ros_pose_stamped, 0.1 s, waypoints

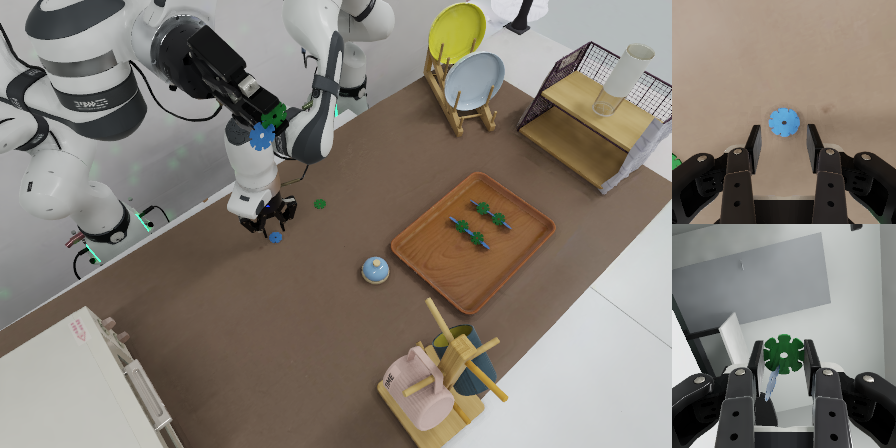R 564 -200 638, 100 7 6, -5 -22 97, 32. L 324 -113 46, 2 3 -100, -32 -95 -3, 43. Camera 877 -376 957, -42 36 -83, 65 76 -1
right_pose: {position: {x: 0.5637, y: -0.2003, z: 0.6380}, orientation: {x: 0.520, y: 0.444, z: 0.585, w: 0.436}}
right_gripper: {position: 0.0323}
left_pose: {position: {x: 0.3239, y: -0.1131, z: 0.0457}, orientation: {x: -0.986, y: 0.165, z: -0.010, w: 0.014}}
left_gripper: {position: 0.0426}

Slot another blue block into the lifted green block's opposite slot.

right_pose: {position: {x: 0.5641, y: -0.2039, z: 0.6350}, orientation: {x: 0.548, y: 0.413, z: 0.604, w: 0.405}}
right_gripper: {position: 0.0000}
left_pose: {position: {x: 0.3207, y: -0.1106, z: 0.0309}, orientation: {x: -0.986, y: 0.166, z: -0.005, w: 0.023}}
left_gripper: {position: 0.0420}
